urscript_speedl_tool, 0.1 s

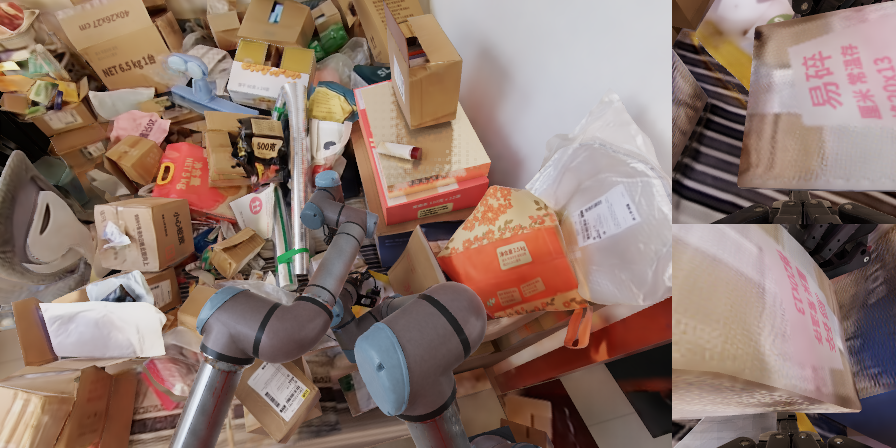R 69 1026 480, 35 69 64, 72 -63 29, 0. L 8 1030 594, 16 95 -26, -88 2 -48, 0. Camera 1095, -2 82 57, 100 2 0

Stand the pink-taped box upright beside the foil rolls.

speedl(in_tool([0.000, 0.000, 0.000, 0.00, 0.00, 0.00]), a=5) # right
rq_move(255) # right
speedl(in_tool([0.000, 0.000, 0.000, 0.00, 0.00, 0.00]), a=5) # left
rq_move(254) # left
